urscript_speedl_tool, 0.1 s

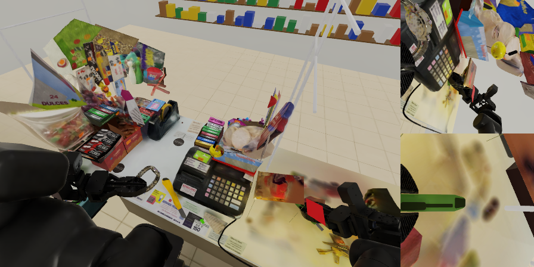R 386 675 293, -35 72 60, 86 0 51, 22. L -184 537 303, 99 15 6, 8 -10 -99, 5. Camera 691, 0 70 71, 100 0 0

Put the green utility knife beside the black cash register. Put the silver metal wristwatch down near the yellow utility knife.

speedl(in_tool([0.074, 0.019, -0.119, -0.41, 0.54, 0.10]), a=5) # right
rq_move(255) # right
speedl(in_tool([0.000, 0.000, 0.000, 0.00, 0.00, 0.00]), a=5) # left
rq_move(255) # left
